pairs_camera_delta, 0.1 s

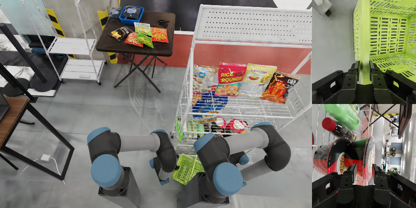R 570 234 1466, -21 -60 77, -4 -78 -62, 30. L 174 597 1607, 32 66 68, 84 14 -53, 17. Camera 1849, 2 -56 -83

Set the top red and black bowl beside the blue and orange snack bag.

R: position x=-2 y=-5 z=+6 rotation rx=+0.1 ry=-0.1 rz=-0.1 grip=+1 | L: position x=+0 y=+0 z=+0 grip=-17
